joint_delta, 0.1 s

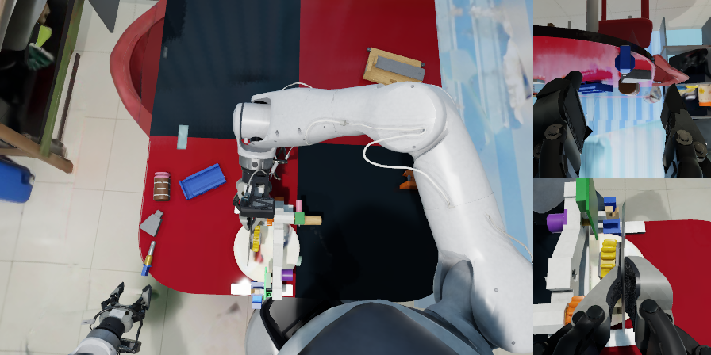R joints 21 -69 -50 -74 -75 -51 -69, 328 -44 198, -61 61 -50, 70 72 3, 2. L joints 83 -35 -72 -96 -133 34 32, 408 292 58, 42 -50 -76, 77 64 0, 61. Camera 253 -33 994, 17 -14 -97, -64 -77 0

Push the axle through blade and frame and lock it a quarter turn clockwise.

R498486486516479508474498 L500500500500500500500499
